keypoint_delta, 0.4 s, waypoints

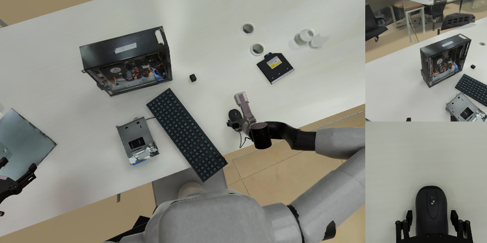R 253 981 214, -8 90 43, 95 -6 31, 68. L -420 565 2, 15 57 81, 98 3 -20, 71. Camera 1006, 0 98 21, 100 0 0

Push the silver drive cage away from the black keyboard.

R502497499497500500505499502
